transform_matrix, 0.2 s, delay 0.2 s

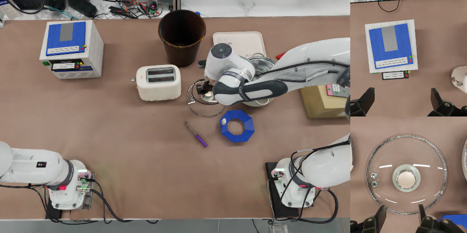R 367 -152 128, 1 -3 -100, 6 -100 3, 53. L 572 491 513, 12 4 -99, -3 -100 -4, 85. Camera -94 17 1061, 35 0 -94, -1 -100 -1
right matrix: 0.998 0.061 0.012 0.367 0.061 -0.998 -0.030 -0.152 0.010 0.031 -0.999 0.128; gripper: 0.053
left matrix: 0.993 -0.025 0.120 0.572 -0.030 -0.999 0.039 0.491 0.118 -0.042 -0.992 0.513; gripper: 0.085

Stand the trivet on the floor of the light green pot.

right matrix: 0.997 0.061 0.038 0.247 0.062 -0.998 -0.024 -0.204 0.037 0.026 -0.999 0.194; gripper: 0.050
